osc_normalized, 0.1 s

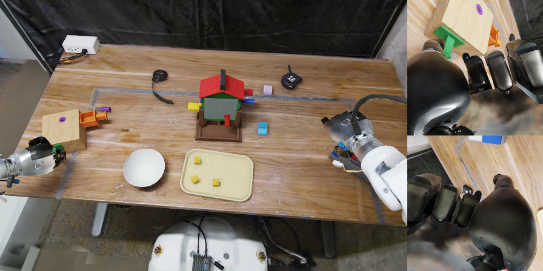R 438 -325 239, 28 -22 -93, -96 -15 -26, 35, tips 3 -135 244, 3 -179 244, 13 -139 144, 30 -147 140, 45 -146 122. L 440 536 89, 74 28 -62, 35 -94 0, 38, tips -42 135 240, -42 182 239, -17 145 149, 0 151 138, 18 158 128. Camera 38 19 900, 52 2 -86, 4 -100 0

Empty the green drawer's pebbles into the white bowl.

[0.000, 0.000, 0.000, 0.000, 0.000, 0.000, 0.24, 0.000, 0.000, 0.000, 0.000, 0.000, 0.000, 0.000, 0.000, 0.000, 0.000, 0.000, 0.000, 0.000, 0.000, 0.000, 0.012, 0.006, -0.029, 0.000, 0.000, 0.000, 0.15, 0.000, 0.000, 0.000, 0.000, 0.000, 0.000, 0.000, 0.000, 0.000, 0.000, 0.000, 0.000, 0.000, 0.000, 0.000]
